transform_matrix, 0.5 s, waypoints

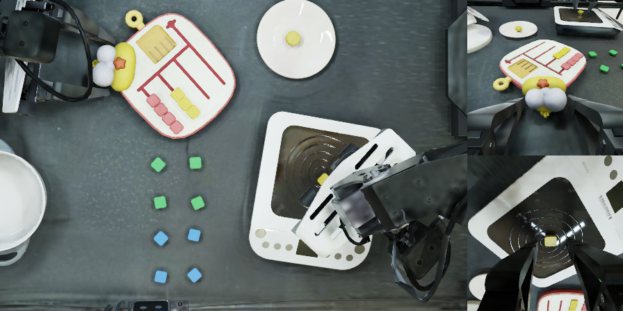R -148 -208 55, 0 0 -100, -73 68 0, 31. L -9 58 17, -14 -87 -47, -99 14 5, 53. Camera -114 -1 884, 0 -11 -99, 0 -99 11
right matrix: -0.683 -0.730 0.004 -0.148 -0.730 0.683 0.000 -0.208 -0.003 -0.003 -1.000 0.055; gripper: 0.031
left matrix: -0.023 -0.989 -0.143 -0.009 -0.474 0.136 -0.870 0.058 0.880 0.048 -0.473 0.017; gripper: 0.053

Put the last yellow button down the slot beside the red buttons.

right matrix: -0.688 -0.725 0.003 -0.148 -0.725 0.688 0.006 -0.208 -0.006 0.002 -1.000 0.054; gripper: 0.000
left matrix: -0.022 -0.990 -0.143 -0.010 -0.473 0.136 -0.870 0.058 0.881 0.049 -0.471 0.017; gripper: 0.014
